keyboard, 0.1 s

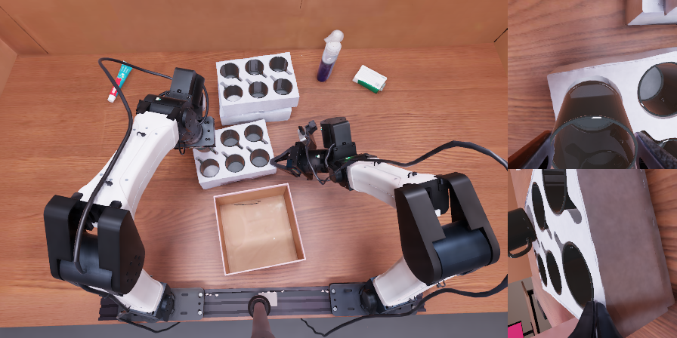R 58 729 276, -83 52 18, 51 85 -9, 0. L -136 681 321, 6 96 26, 100 -7 5, 51. Camera 795, 0 94 33, 100 0 0

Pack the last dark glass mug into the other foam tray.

L> f3 x14
